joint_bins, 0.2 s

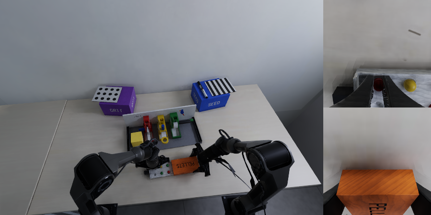R joints 13 100 -33 57 38 48, 208 -140 17, -5 50 -86, -100 -10 0, 72. L joints -49 107 -55 -2 43 -52, 206 69 22, 1 0 -100, 10 -99 0, 12. Camera -77 17 874, 62 -1 -79, -6 -100 -3

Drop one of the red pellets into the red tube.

128 128 130 133 127 123 110 127 126 126 129 132 127 20
